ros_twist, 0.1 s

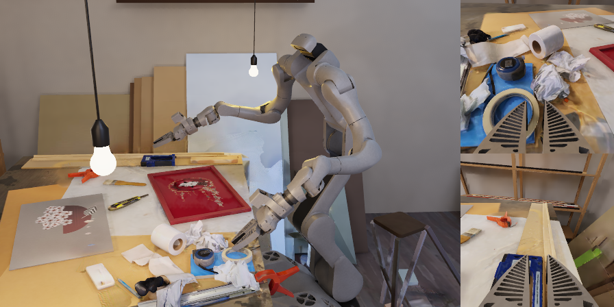R 593 -525 102, 84 -26 -47, -26 -96 7, 32. L 508 454 39, 69 -21 -70, -29 -96 0, 31. Camera 982 1685 855, -32 -88 -34, -94 34 0

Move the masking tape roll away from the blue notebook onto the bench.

right_twist: {linear: {x: 0.000, y: 0.000, z: 0.000}, angular: {x: 0.00, y: 0.00, z: 0.00}}
right_gripper: {position: 0.034}
left_twist: {linear: {x: -0.003, y: 0.006, z: -0.009}, angular: {x: 0.03, y: 0.01, z: 0.08}}
left_gripper: {position: 0.026}
